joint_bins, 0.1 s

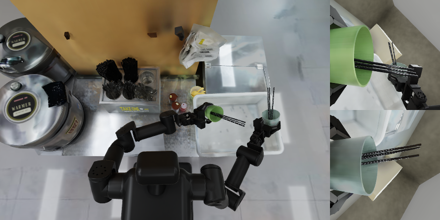R joints 16 -19 -38 -105 11 23 -1, 364 -690 229, 71 -69 -17, -46 -63 63, 88. L joints -47 1 -77 -79 2 8 -5, 409 -324 254, 33 -93 -17, -77 -16 -62, 91. Camera 69 -36 1334, 30 1 -95, 1 -100 -1

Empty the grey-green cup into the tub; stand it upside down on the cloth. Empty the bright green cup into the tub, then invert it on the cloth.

134 121 133 127 134 133 125 154 120 129 118 128 125 128 136 153
